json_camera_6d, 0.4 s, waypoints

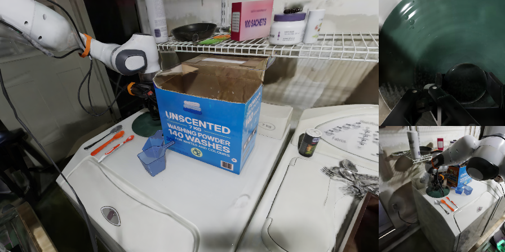R -146 -42 850, 7 83 55, -80 -29 53, 56. Camera 453, -8 -83 -55
{"arm": {"position": [-0.146, -0.042, 0.850], "rotation": [-0.601, 0.476, -0.642, -0.796, -0.287, 0.533], "gripper": 0.056}}

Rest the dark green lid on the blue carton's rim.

{"arm": {"position": [-0.153, -0.066, 0.836], "rotation": [-0.601, 0.476, -0.642, -0.796, -0.287, 0.533], "gripper": 0.016}}
